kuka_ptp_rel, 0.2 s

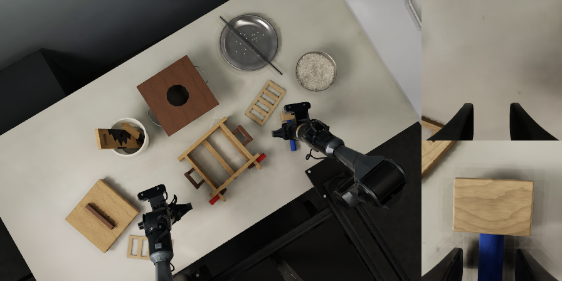R joints 10 92 -29 -5 18 36, 254 -270 18, 26 -2 -97, -39 -92 -8, 37. L joints -12 85 -48 -3 59 -8, 222 211 92, -1 -2 -100, -17 -99 2, 26. Camera 247 52 1331, 8 -5 -100, -52 -86 0

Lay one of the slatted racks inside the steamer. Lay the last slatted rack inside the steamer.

R: PTP_REL {A1 -0.05, A2 -2.03, A3 -1.33, A4 0.57, A5 3.33, A6 -0.84}
R: GRIP(38.0)
L: PTP_REL {A1 3.10, A2 -1.52, A3 2.59, A4 -0.14, A5 -0.59, A6 6.18}
L: GRIP(24.7)
